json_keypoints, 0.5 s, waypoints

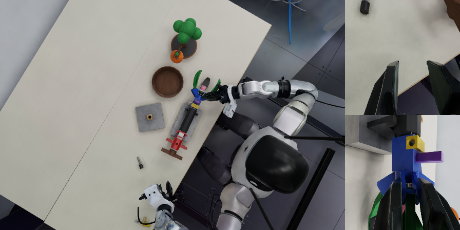R 241 -93 86, 68 59 -44, 49 8 87, 16. L 188 273 98, 33 -44 -83, -41 -86 30, 27. Camera 293 65 1083, 2 -3 -100, -83 -56 0
{"right": {"points": [159.7, -163.3, 139.0, 231.9, -94.1, 70.4, 249.9, -91.1, 101.9]}, "left": {"points": [149.3, 326.7, 198.4, 178.7, 253.0, 105.4, 198.2, 293.8, 91.3]}}

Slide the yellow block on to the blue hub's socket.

{"right": {"points": [159.7, -163.3, 139.0, 235.6, -93.5, 76.8, 246.3, -91.7, 95.5]}, "left": {"points": [140.9, 374.7, 194.6, 168.6, 319.5, 89.1, 175.5, 364.6, 77.8]}}
